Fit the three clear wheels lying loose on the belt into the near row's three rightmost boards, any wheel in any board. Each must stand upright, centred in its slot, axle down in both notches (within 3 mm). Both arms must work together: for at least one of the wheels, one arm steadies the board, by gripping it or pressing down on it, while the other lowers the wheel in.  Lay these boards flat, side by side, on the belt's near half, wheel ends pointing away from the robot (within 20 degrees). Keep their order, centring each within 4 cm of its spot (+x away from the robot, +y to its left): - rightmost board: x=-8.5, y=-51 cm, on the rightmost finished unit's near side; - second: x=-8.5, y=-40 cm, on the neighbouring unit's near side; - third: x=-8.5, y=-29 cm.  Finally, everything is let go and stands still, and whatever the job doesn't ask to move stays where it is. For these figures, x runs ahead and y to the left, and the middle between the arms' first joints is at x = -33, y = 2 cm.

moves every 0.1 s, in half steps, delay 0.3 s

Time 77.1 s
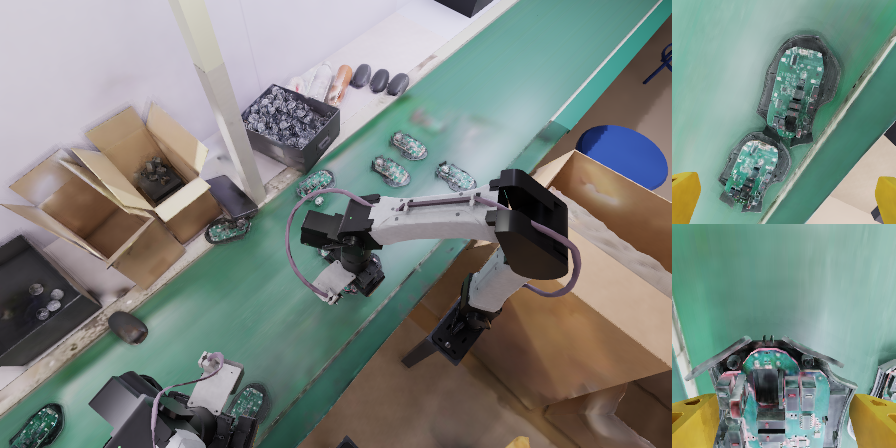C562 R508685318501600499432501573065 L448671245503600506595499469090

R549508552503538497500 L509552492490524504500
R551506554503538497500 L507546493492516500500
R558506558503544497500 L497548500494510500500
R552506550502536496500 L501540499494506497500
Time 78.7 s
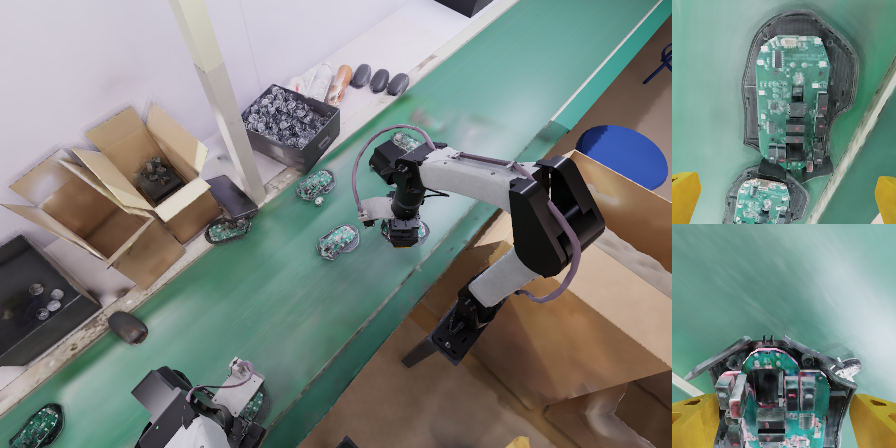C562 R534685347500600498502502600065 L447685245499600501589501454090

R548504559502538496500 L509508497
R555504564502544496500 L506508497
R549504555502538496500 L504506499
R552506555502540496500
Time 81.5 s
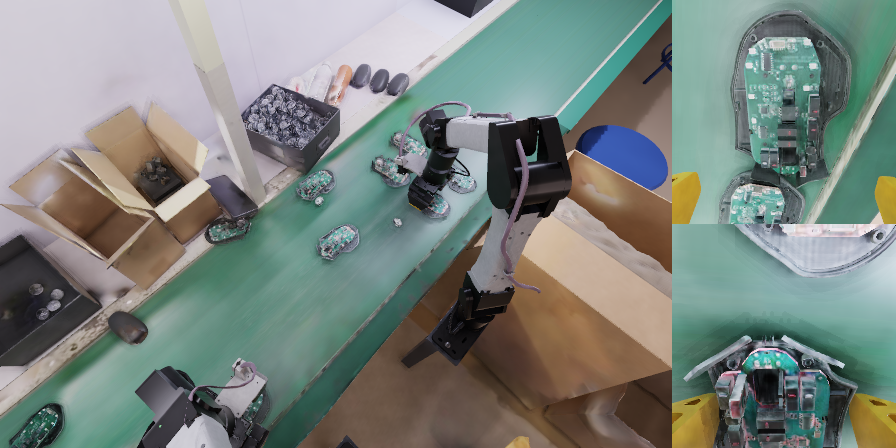C562 R555697377499600499563502578065 L448687244500600500588500453090

R523514501496506496500
R523514501496506496500
R520510501499506496500
R513504502
R508502503
R508502503
R508502503
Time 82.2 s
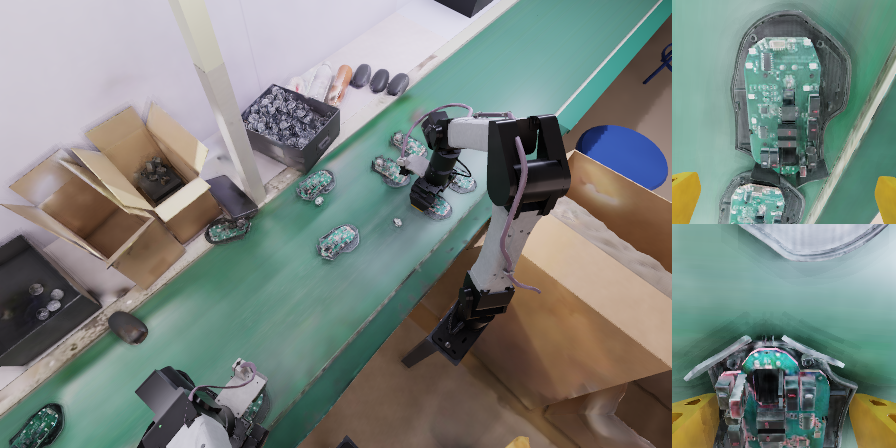C562 R557698377499600497564503576065 L448687244500600500588500453090

R508502503
R508502503
R507502502
R507502502
R507502499
R503502497
R502502496
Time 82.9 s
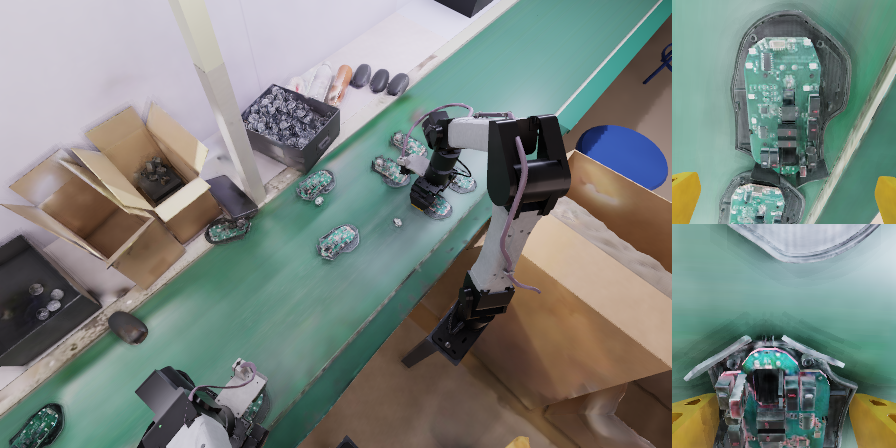C562 R558698377500600498565502576065 L448687244500600500588500453090

R499502496
R499502496
R499502496
R499502496
R499502496
R499502496
R499502496
R499496501500500500515
R498490504503500500515
R498478510507500502510
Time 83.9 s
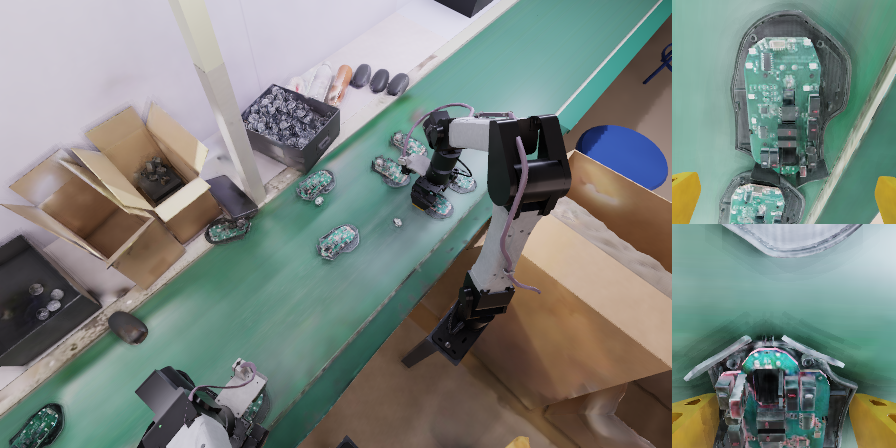C562 R558698377500600498565501576065 L448687244500600500588500453090

R497466514513498502500
R495440515513498502500
R494414520511498503500
R458404520515490510500
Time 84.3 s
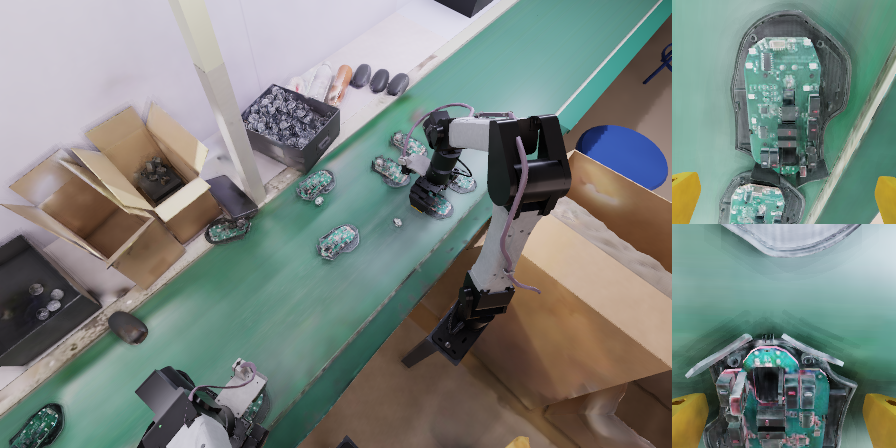C562 R558698377500600498566501576080 L448687244500600500588500453090

R423406523525482518500
R402428510525478523500
R390448499520474527500
R393464494517476530500
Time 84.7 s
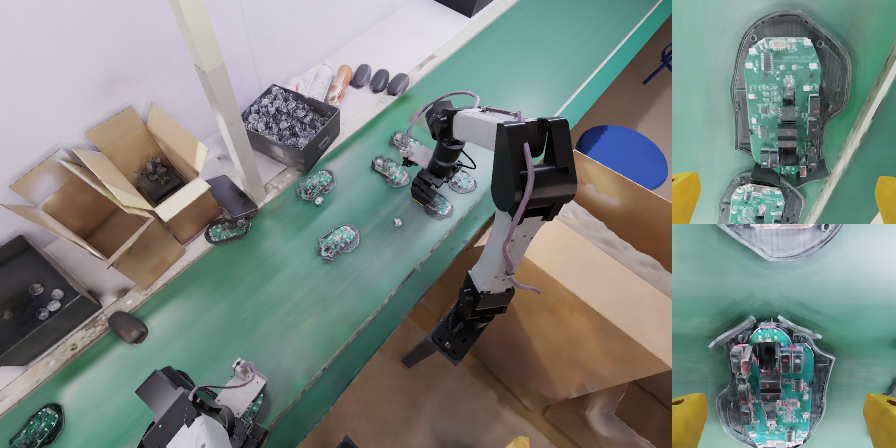C562 R556689379499600503564498577080 L448687244500600500588500453090

R424476489511484523500
R426480479506484524500
R419480481508482526500
R400478479510476529500
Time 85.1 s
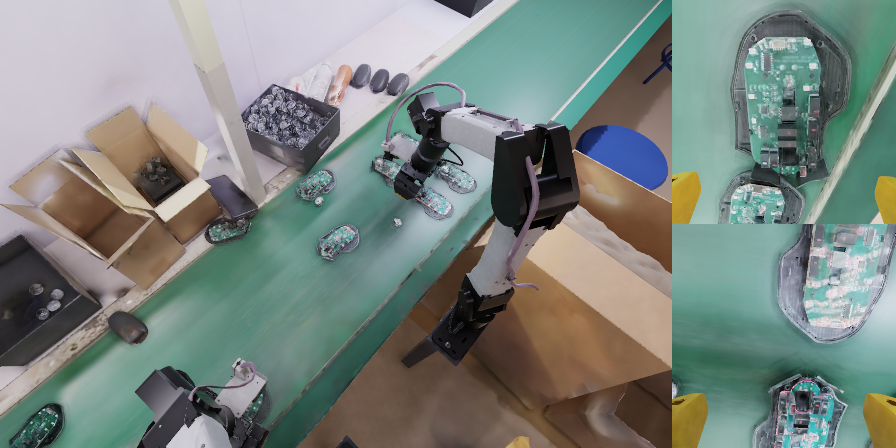C562 R541684380488599512554497584080 L448687244500600500588500453090

R424478478506482524500
R424478478505482526500
R417478479506480527500
R400476476508474531500
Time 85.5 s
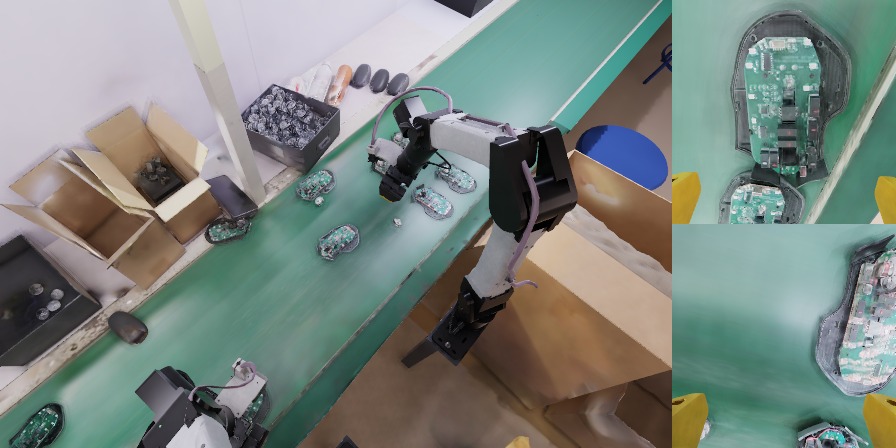C562 R529684379478596514546497589080 L448687244500600500588500453090

R426480474504480524500
R427482472501480524500
R420482474502478526500
R402482472503474530500
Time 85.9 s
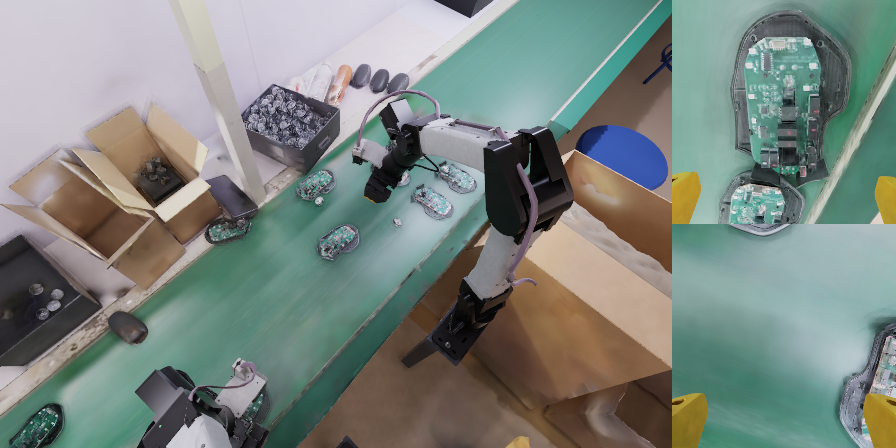C562 R518682378466593517538497592080 L448687244500600500588500453090

R427490472498480521500
R429496468495480521500
R420498474495478524500
R402494472496474528500
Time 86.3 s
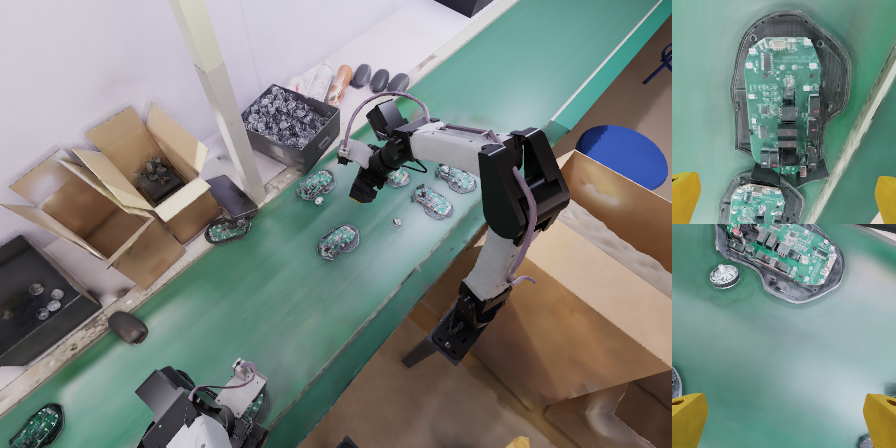C562 R507680377455587517529496596080 L448687244500600500588500453090

R426494474495478521500
R430494481496480523500
R431492491499482523500
R430498489498482521500
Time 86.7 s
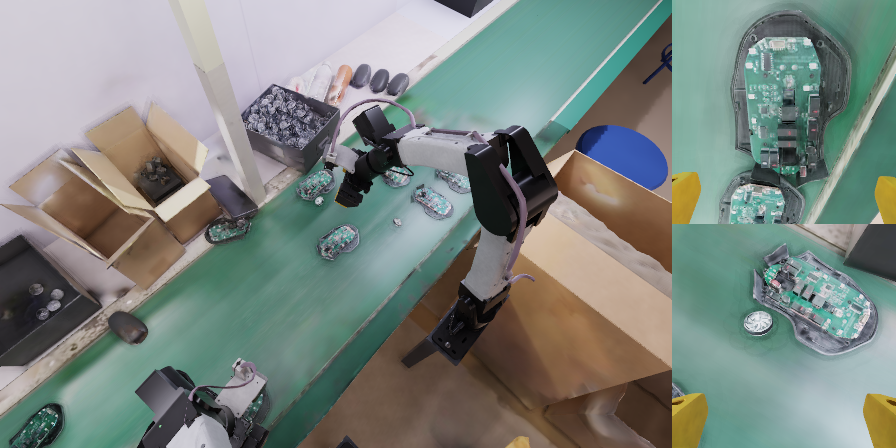C562 R496682374446583512520499598080 L448687244500600500588500453090

R440498485498484518500
R454498492498488516500
R465500495497492511500
R473506495497492508500
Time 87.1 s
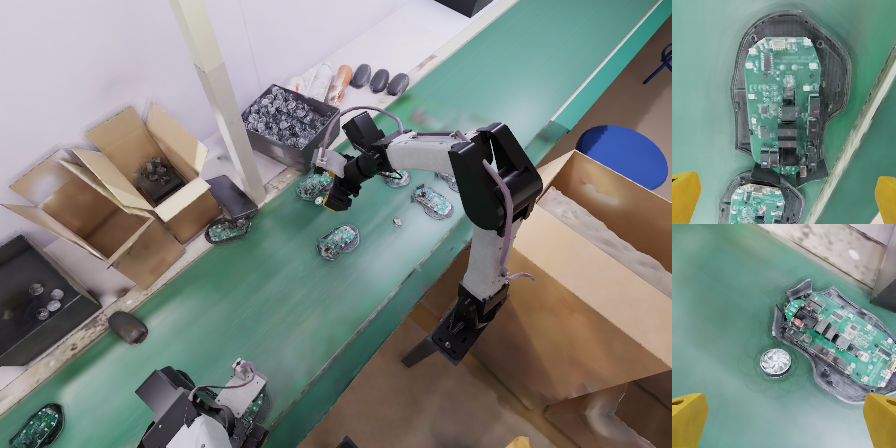C562 R489685374440579509515500599080 L448687244500600500588500453090

R475504496498494507500
R475500496500494508500
R478496494500494508500
R479500492498494507500
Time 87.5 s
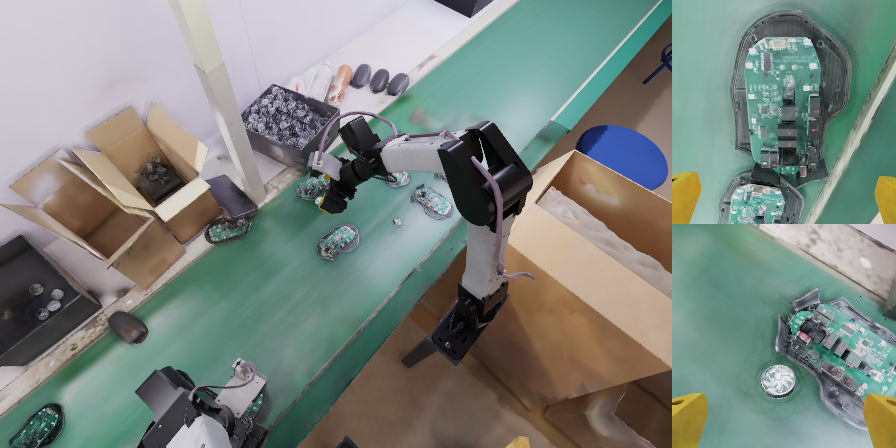C562 R487688374438578508514501599080 L448687244500600500588500453090

R479506489497492506500
R481508488496492504500
R481502488497492506500
R482492490498494507500
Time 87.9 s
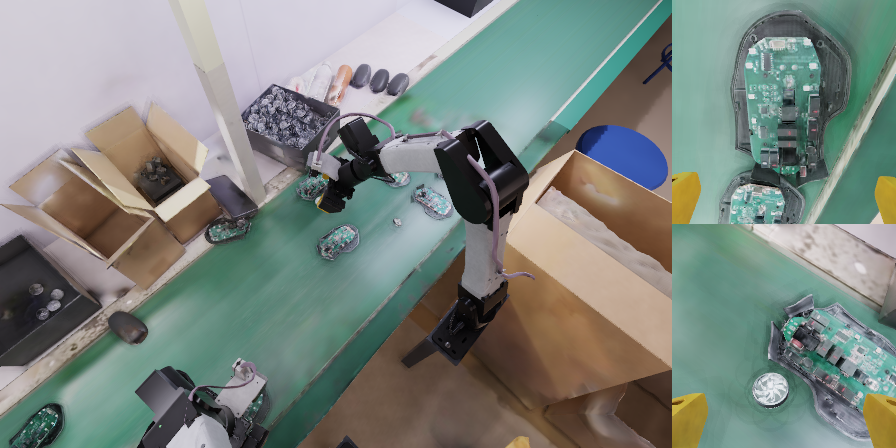C562 R486689376437577509514500599080 L448687244500600500588500453090

R480488491498494507500
R483488488498492507500
R482490487498492507500
R482490487498492507500
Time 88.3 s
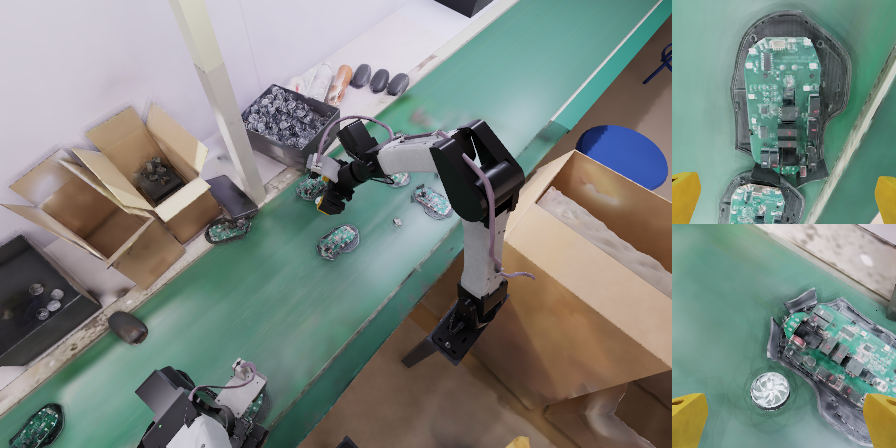C562 R486690376438578509514500599080 L448687244500600500588500453090

R483490488498494507500
R483490488498494507500
R483490488497494506500
R485492487497494506500
R485492487497492506500
R485492487497492506500
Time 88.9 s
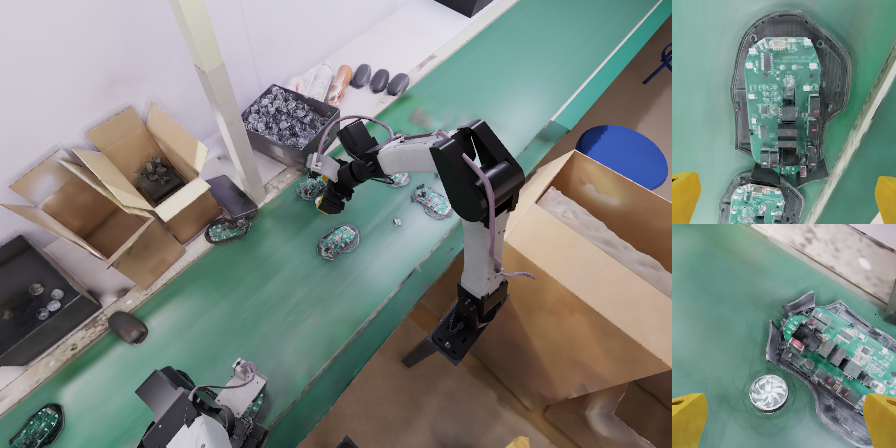C562 R486690376437577509514500599080 L448687244500600500588500453090

R485490487497492506500
R485492487498494504500
R485492487498494504500
R485492487498494504500
R485492487498494504500
R486492488498494504500
R488492490498494504500
R492492494498496504500
R493492496
R494492497
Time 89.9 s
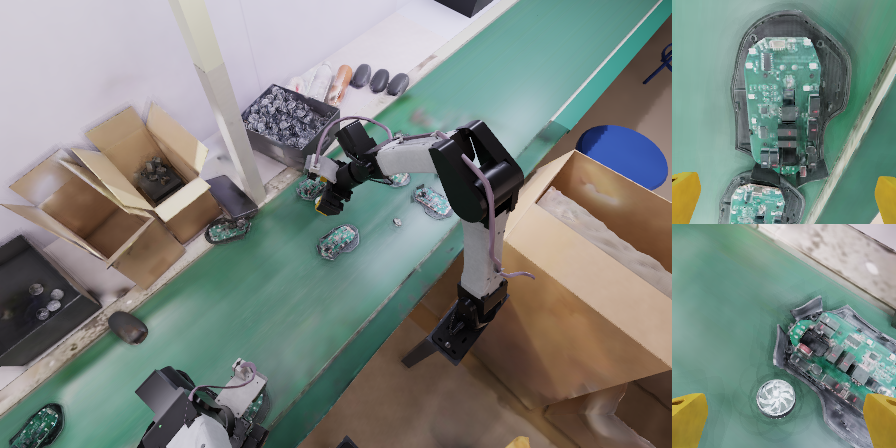C562 R485690375437577508512500599080 L448687244500600500588500453090

R494498497500496503495
R494504497500496503495
R496510496500498503492
R496518493499498501492
R500526489496498501492
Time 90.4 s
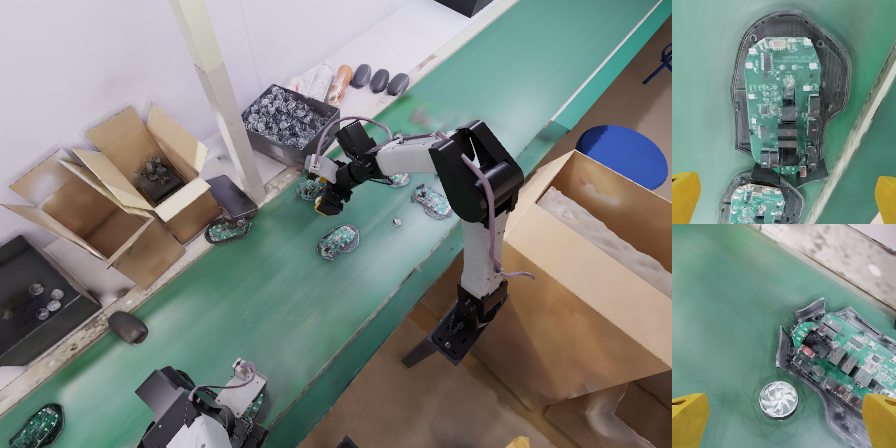C562 R485690374436577507512500599076 L448687244500600500588500453090

R503534486494498500492
R505530485493496498492
R505526485494498500492
R503524486494498500492
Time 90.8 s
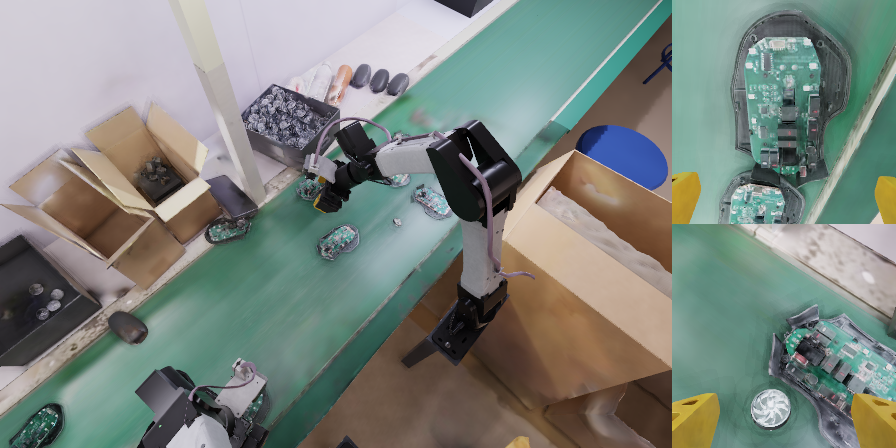C562 R484691375435576509512499599064 L448687244500600500588500453090

R503524486494498500492
R503524486494498500492
R502522487496498498492
R502518487494498500492
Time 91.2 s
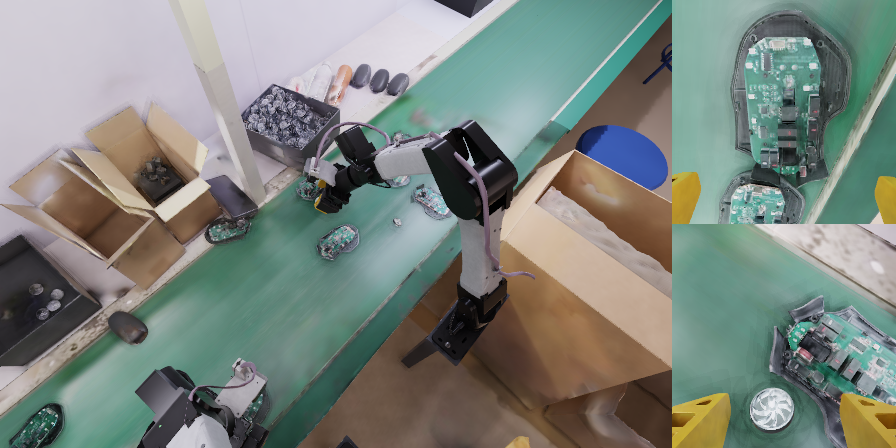C562 R484694375435576508512499599053 L448687244500600500588500453090

R502514487494498500494
R502512487
R502510487
R502510487
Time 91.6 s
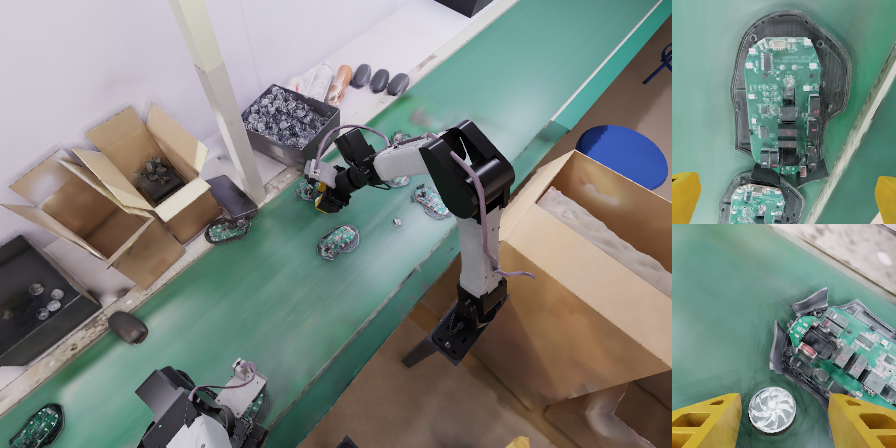C562 R484695375436576508512500599042 L448687244500600500588500453090

R502510487
R502510487
R502508490
R502506493
R502502496
R500502497
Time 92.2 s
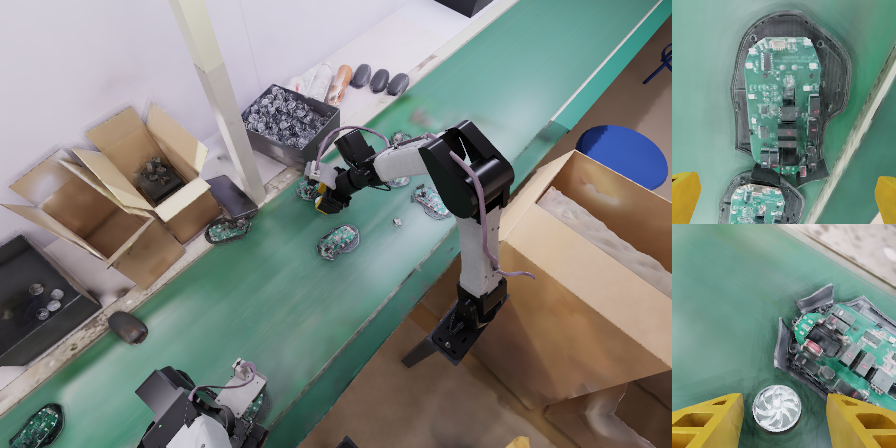C562 R484696374436576507511501599042 L448687244500600500588500453090

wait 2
R501502499500498500495
R501502499500498500495
R500502500500500500492
R500500500501500499492
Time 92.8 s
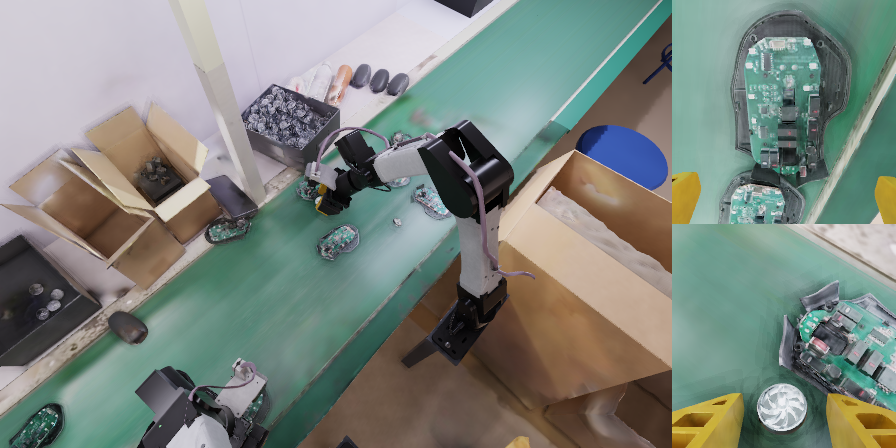C562 R484696374435576506511502599039 L448687244500600500588500453090

R500500500501500499492
R501500499501500499492
R501502499501500499492
R501500501501500499493
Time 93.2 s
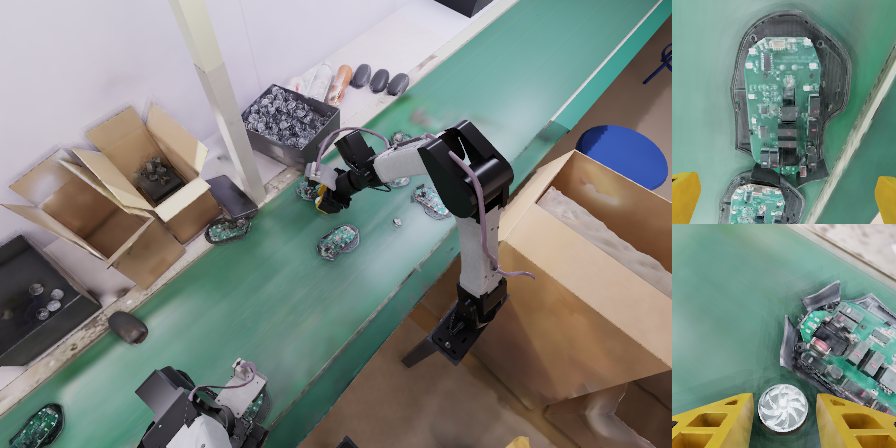C562 R484696374435576506511502599029 L448687244500600500588500453090

R501500501501500499494
R501500501501500499495
R501500501501500499495
R498486504504500502506
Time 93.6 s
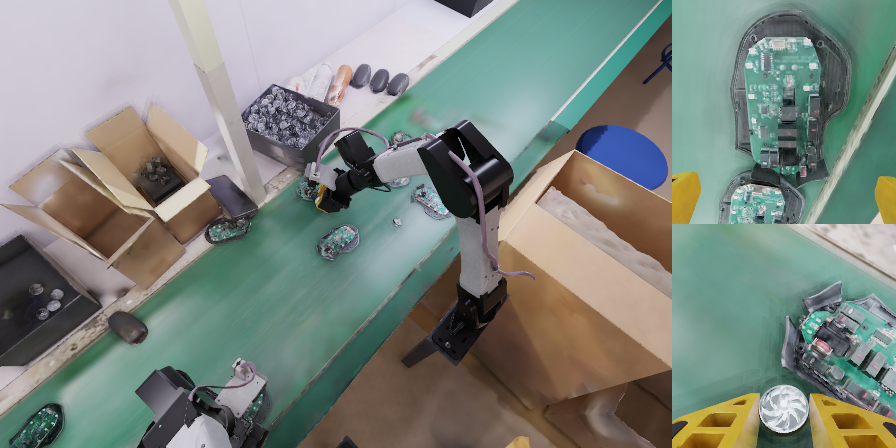C562 R484696373435576506511502599024 L448687244500600500588500453090

R497470506507500504500
R494446511513500507500
R491424514517500512500
R495408518515506508500
R502408520513514502500
R518428519507528493500
R528442523507540487500
R539452524506548483500
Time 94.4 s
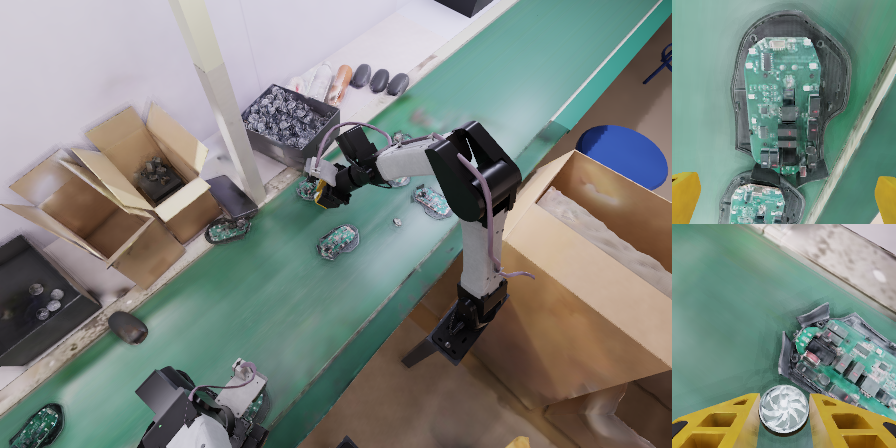C562 R484690373434575508512500599024 L448687244500600500588500453090

R550462521503552480500
R556472519499554479500
R559474519498554480500
R556472519498556480500
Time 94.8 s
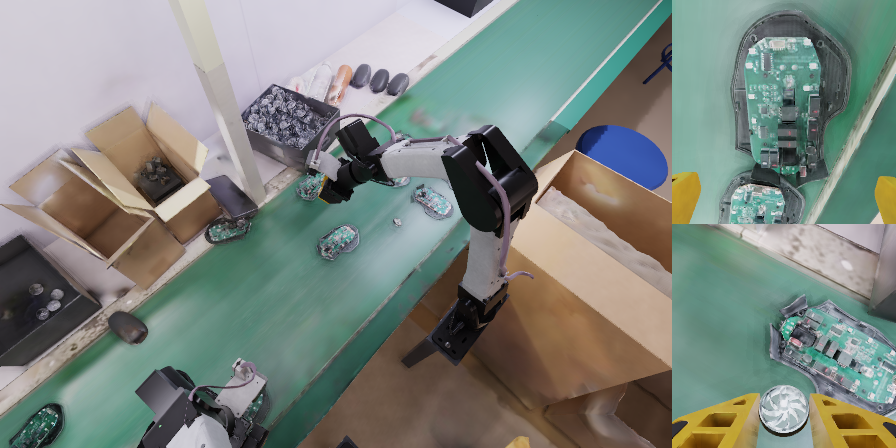C562 R488685375443580519529498596024 L448687244500600500588500453090

R556466519499556482500
R553462521499556484500
R549454528500556486500
R544446532502556490500
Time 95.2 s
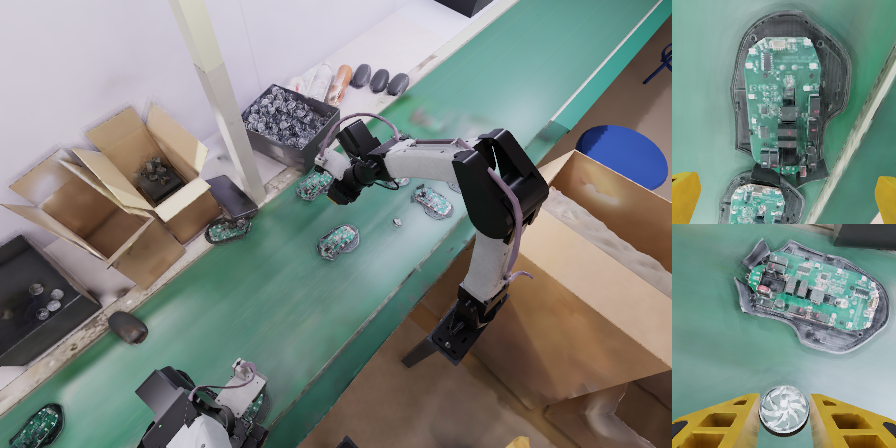C562 R497687373461589523551500586024 L448687244500600500588500453090

R541442538503556492500
R543444537502556493500
R544446535502556493500
R546450534500556494500
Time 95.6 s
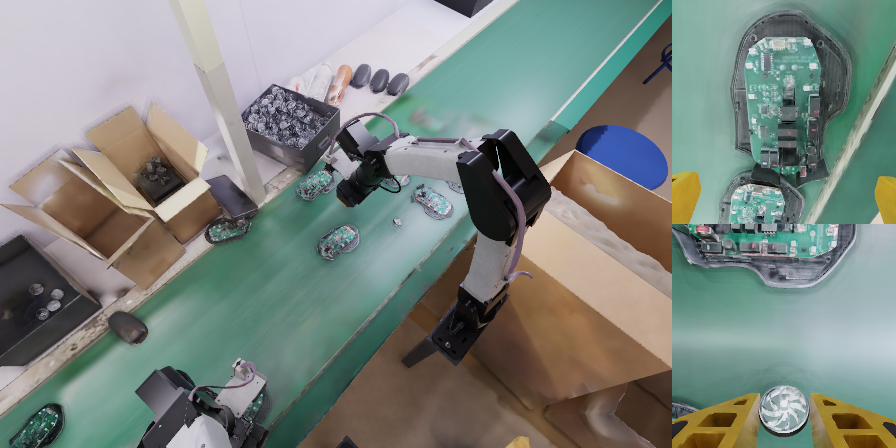C562 R505687372478595522571500571024 L448687244500600500588500453090

R551456537497558494500
R551460537496558496500
R551466534495558494500
R551474531492556494500
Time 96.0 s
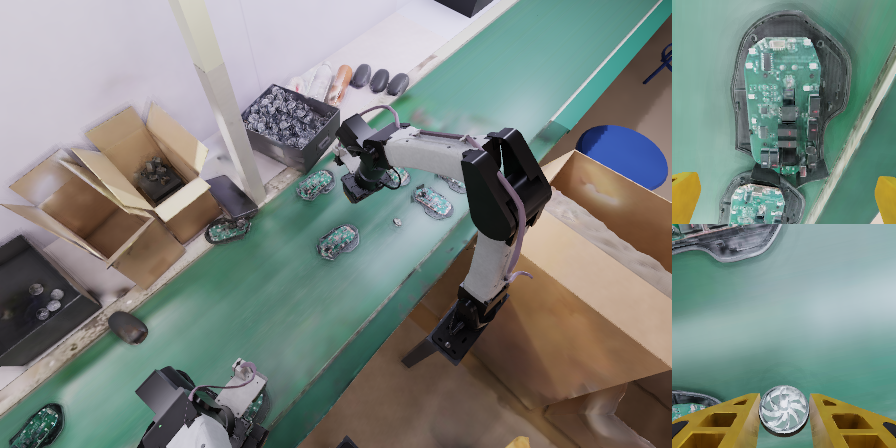C562 R512683372489598519586500552024 L448687244500600500588500453090

R553476530490556495500
R551476528492556497500
R550476527490556498500
R547476524490554501500
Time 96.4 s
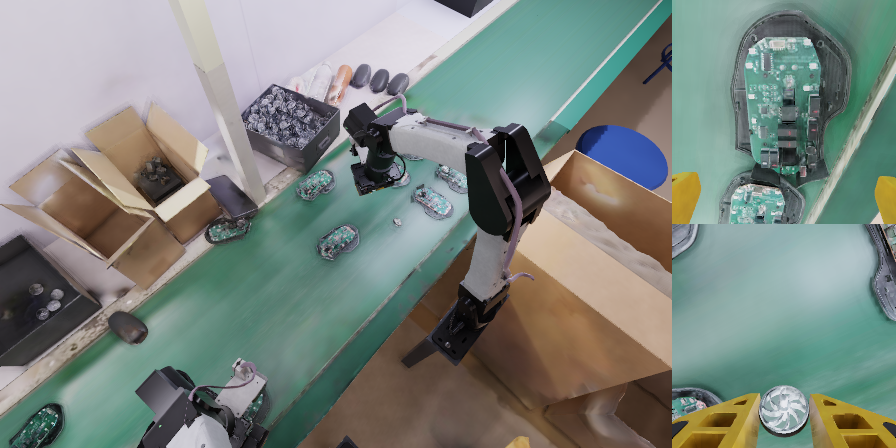C562 R520681373498599510596499528024 L448687244500600500588500453090

R546478523489554502500
R545478521487554507500
R543480520487554507500
R543480520487554510500
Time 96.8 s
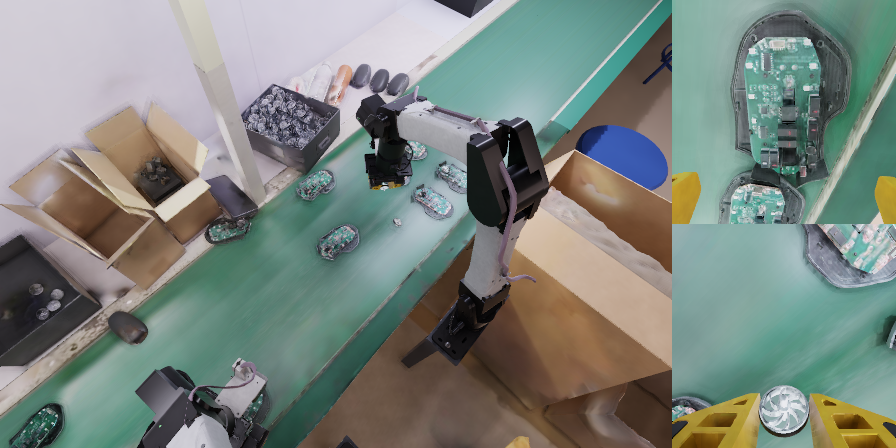C562 R528680374502600501600498501024 L448687244500600500588500453090

R543480517487554510500
R543480517488554511500
R542480515488552511500
R542480515487552512500
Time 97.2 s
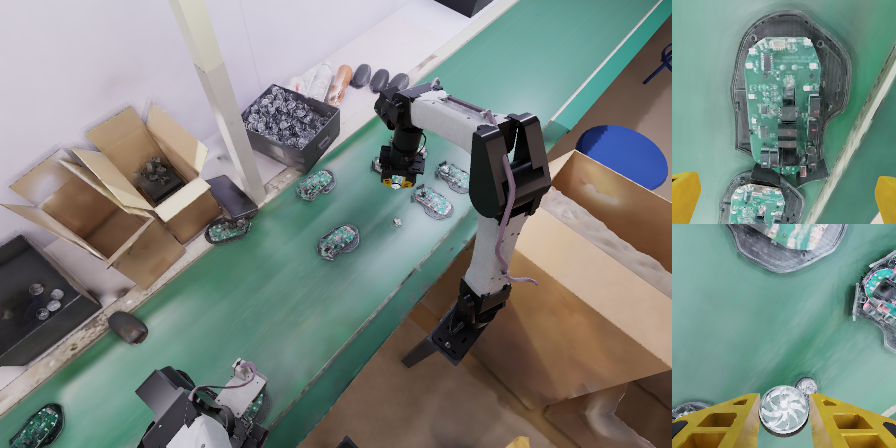C562 R535679375498599490597499475024 L448687244500600500588500452090

R542482515488552514500
R543496523491546514500
R540506522494536511500
R535512519494528508500
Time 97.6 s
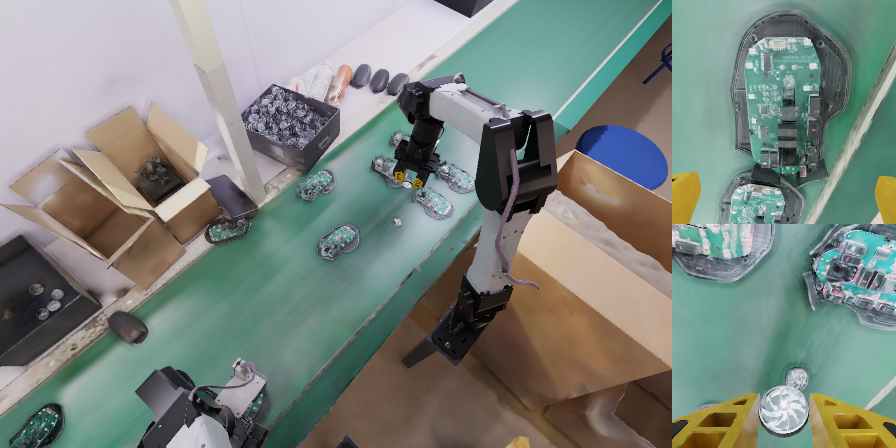C562 R543678375489598483586501450024 L448687244500600500588500452090

R526514516497516506500
R521516516500510503500
R518516513
R520516509
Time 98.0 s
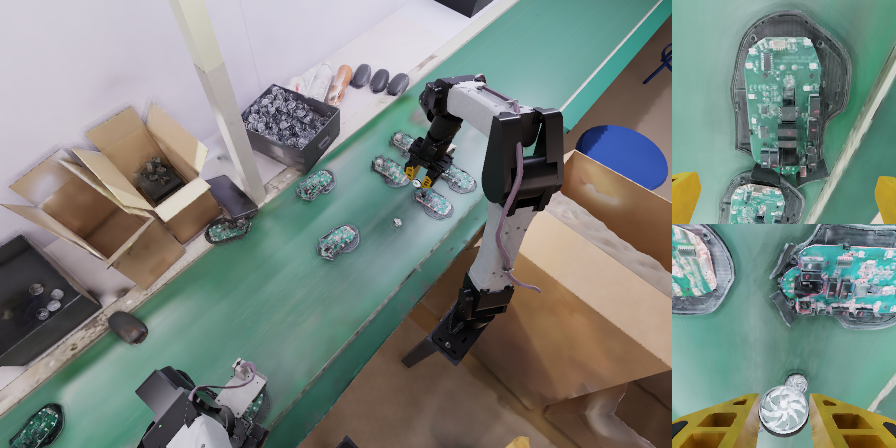C562 R548680377481596480577502436024 L448687244500600500588500452090

R520516506
R518514505
R518514505
R521514505
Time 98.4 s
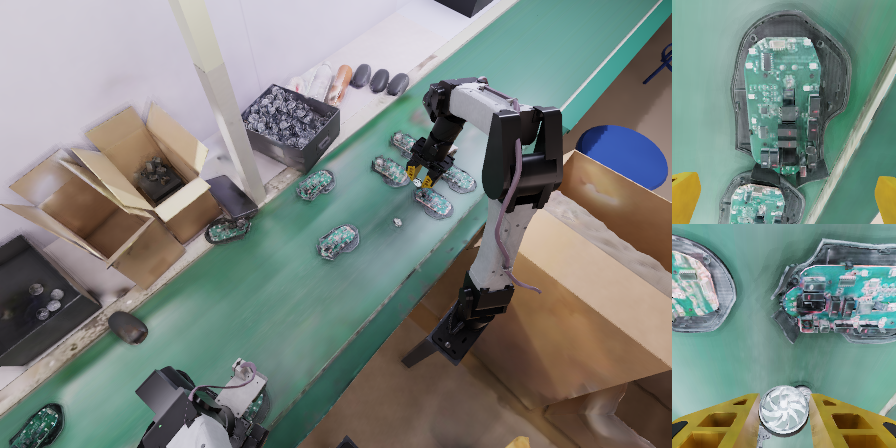C562 R549682379480596481576503435024 L448687244500600500588500452090

R521512505
R518508502
R516506502
R513504502
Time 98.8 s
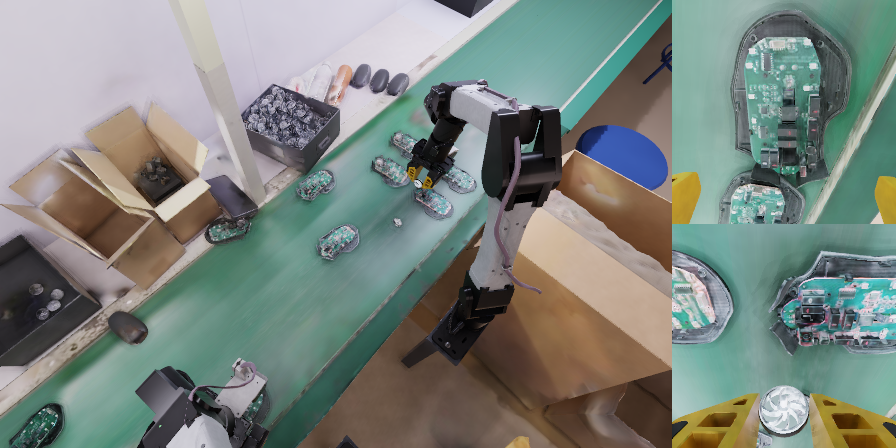C562 R550684379480596481575503434024 L448687244500600500588500452090

R513504502
R513502502
R514502500
R514502500
R514502500
R513502502
R513502502
R513502502
R510502502
R510502502
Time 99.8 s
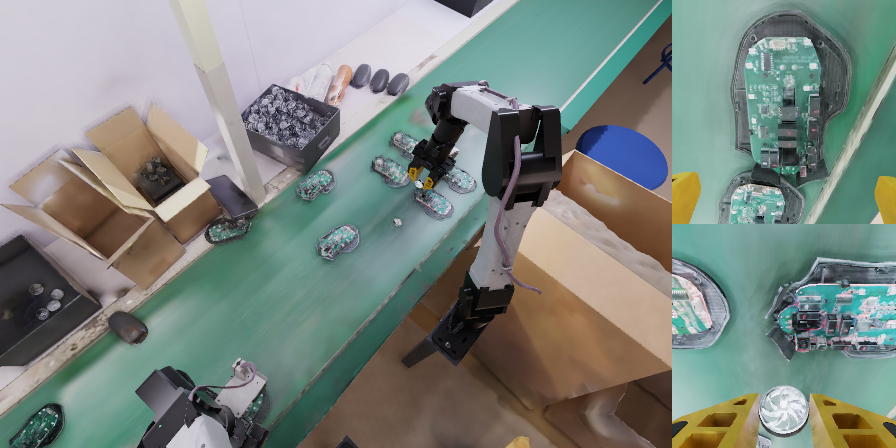C562 R550684379480596481575503434024 L448687244500600500588500452090

R510502502
R510502502
R510502502
R508502500
R507502502
R506502500
R504500502
hold
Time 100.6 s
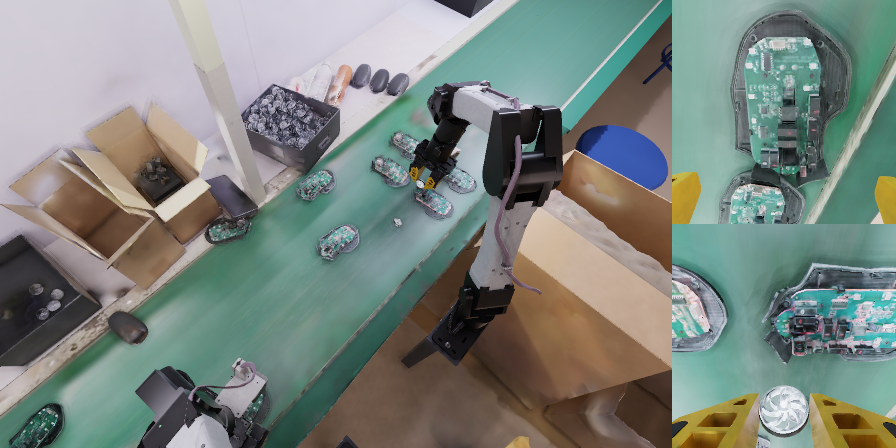C562 R551685379479596481575503434024 L448687244500600500588500452090

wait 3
R507504502
R508510503499502499500
R513516505
R515520505497502497500
R514520503497502497500
R511520503497502497500
R507518502497500497500
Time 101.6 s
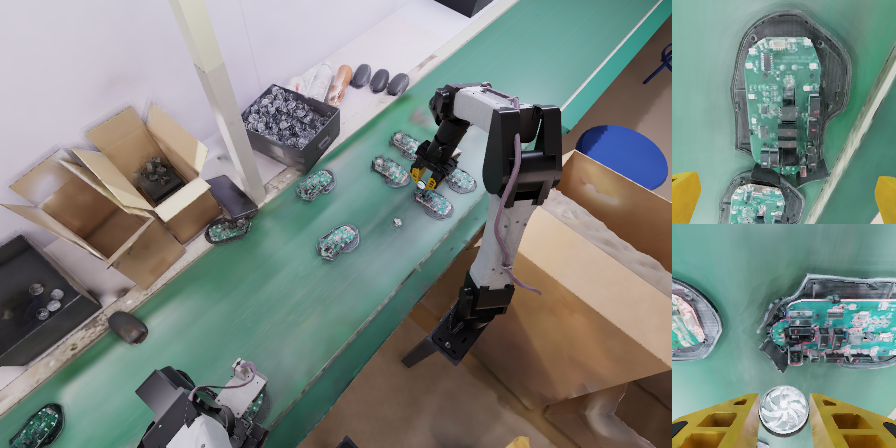C562 R553687380479596480574502433024 L448687244500600500588500452090

R504518499494500497500
R504512499
R504512502
R503512503
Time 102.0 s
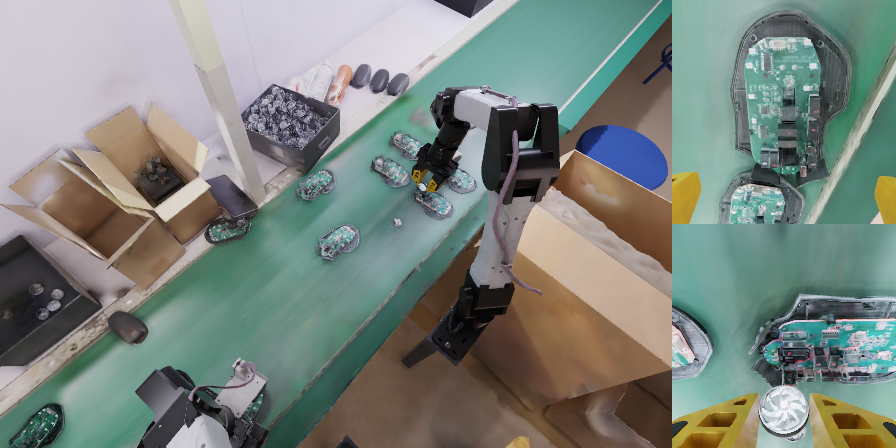C562 R554690380480595478574500433024 L448687244500600500588500452090

R503508503
R504508499497500497500
R503510497
R504508499
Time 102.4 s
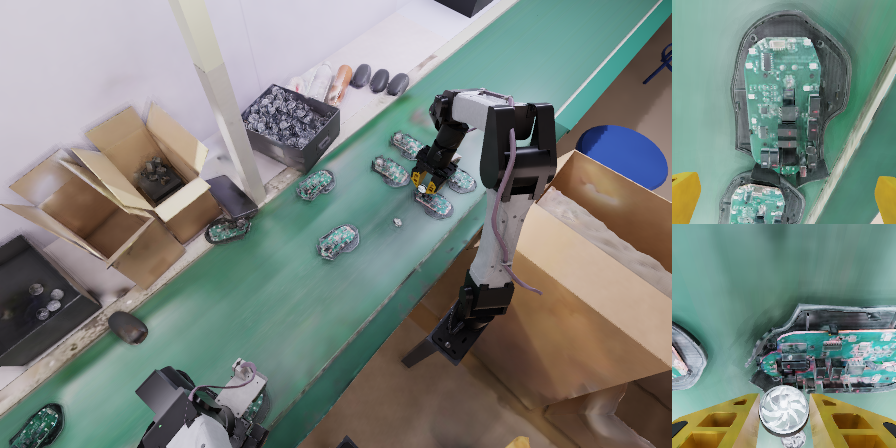C562 R554692380480595478574500433024 L448687244500600500588500452090

hold
hold
hold
R504500502
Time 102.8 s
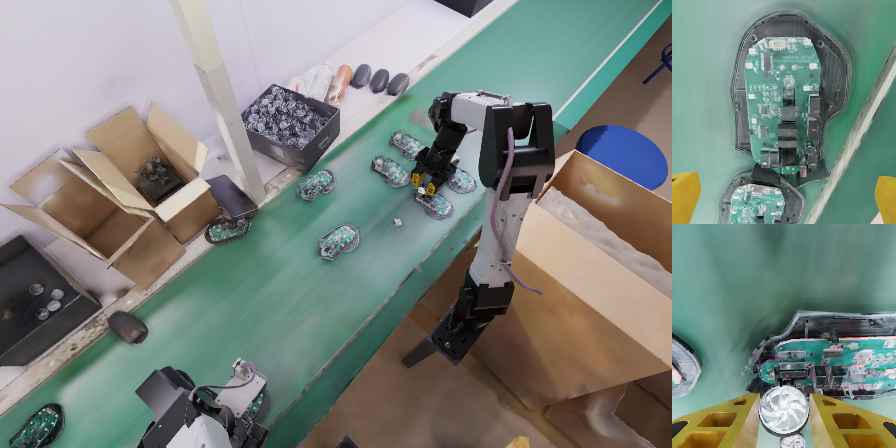C562 R554693380480595476574499433024 L448687244500600500588500452090

R508500503
R506500503
R504502504
R501504504
R500506503500500500500
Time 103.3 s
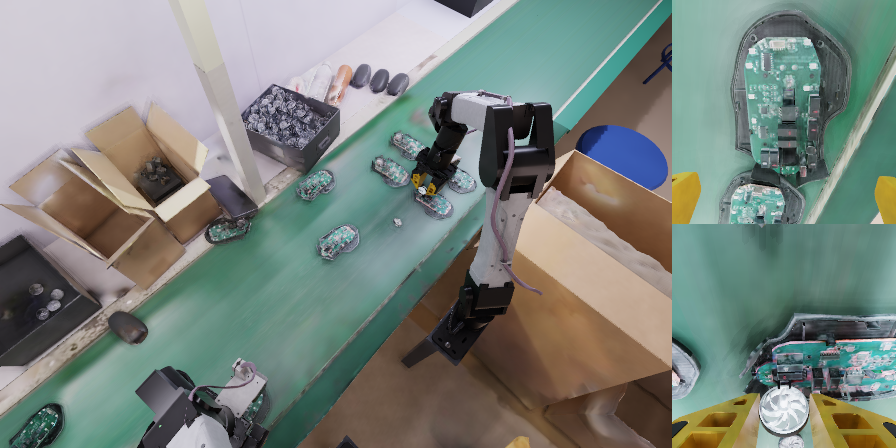C562 R555693380480595476574498432024 L448687244500600500588500452090

R500508500497500500500
R500510500
R500510500497500500500
R500512497
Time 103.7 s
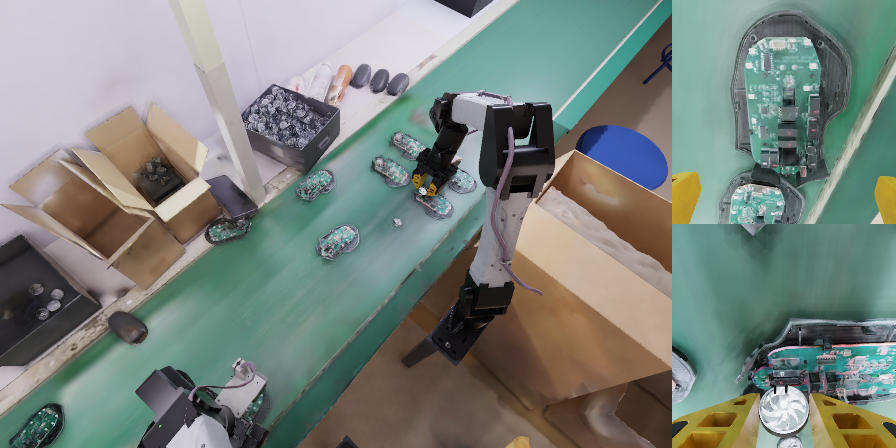C562 R555694380481595475574497432024 L448687244500600500588500452090

R501512499
R500512497
R501506499
R500500500
hold
